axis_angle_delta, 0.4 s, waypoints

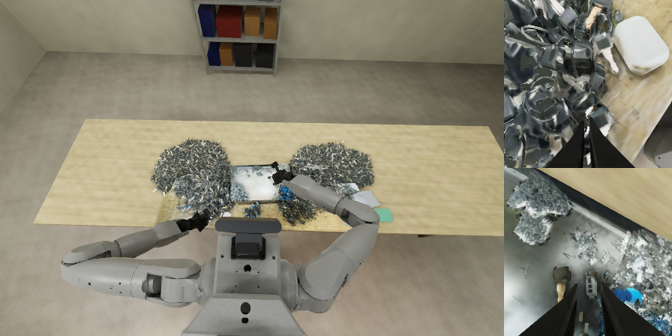R 622 -145 33, 46 30 -84, 56 -83 1, 24. L 319 277 14, 40 -46 -80, -76 -65 0, 5. Camera 43 -13 1327, 44 2 -90, 4 -100 0

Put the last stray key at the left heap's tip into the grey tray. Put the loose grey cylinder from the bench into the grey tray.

right gripper: 2.4
left position: 0.0 -0.2 4.7; rotation: -0.19 0.67 -0.72 0.2; gripper: 0.0
